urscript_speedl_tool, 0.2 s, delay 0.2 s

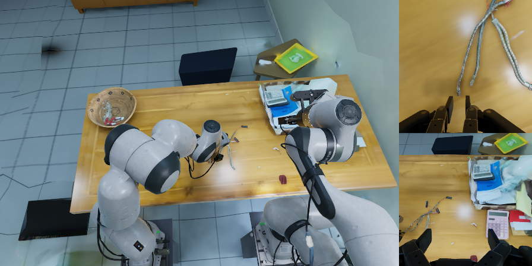R 360 831 509, -4 88 48, 100 1 8, 89. L 33 1183 487, 0 100 0, 94 0 -35, 24. Camera 1227, -2 88 48, 100 2 0

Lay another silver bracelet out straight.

speedl(in_tool([0.000, 0.000, 0.000, 0.00, 0.00, 0.00]), a=5) # right
rq_move(0) # right
speedl(in_tool([0.001, 0.000, 0.003, 0.00, 0.00, 0.00]), a=5) # left
rq_move(187) # left
